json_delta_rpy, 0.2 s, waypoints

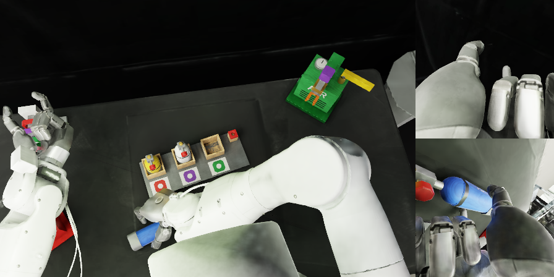R 290 148 28, -33 20 -92, -92 -27 27, 58, tips -59 -61 202, -56 -129 201, -27 -76 100, -7 -79 93, 14 -82 85. L 588 363 263, 82 39 41, 54 -77 -34, 54, tips -52 64 198, -50 128 198, -26 77 98, -6 78 94, 16 80 88. Camera 170 25 1028, 32 -6 -94, -18 -98 0

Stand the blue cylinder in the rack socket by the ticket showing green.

{"right": {"position": {"x": -1.0, "y": 1.0, "z": -4.1}, "rotation": {"roll": -0.1, "pitch": -0.1, "yaw": 0.0}, "grip": 0.64, "thumb": {"thumb_x": 0.0, "thumb_y": -0.2, "thumb_z": 0.0}, "index": {"index_x": 0.2, "index_y": 0.4, "index_z": 0.0}, "little": {"little_x": 0.0, "little_y": 0.1, "little_z": 0.1}}, "left": {"position": {"x": 0.0, "y": -0.1, "z": -0.2}, "grip": 0.58, "thumb": {"thumb_x": 0.0, "thumb_y": 0.1, "thumb_z": 0.0}, "index": {"index_x": 0.1, "index_y": -0.2, "index_z": 0.0}}}
